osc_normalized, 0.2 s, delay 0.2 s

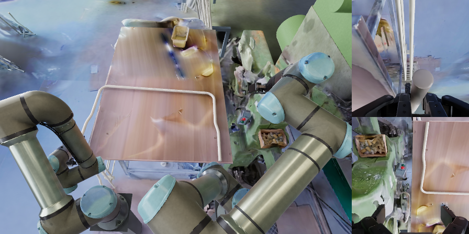R 374 -337 462, 48 1 -88, 0 100 1, 88. L 382 529 12, 78 -1 -63, 2 100 2, 18. Camera -167 2 1084, 56 0 -83, 3 -100 2

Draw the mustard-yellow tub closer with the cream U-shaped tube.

[0.000, 0.000, 0.000, 0.000, 0.000, 0.000, -1.00, 0.044, -0.012, 0.055, 0.022, -0.026, 0.000, 1.00]
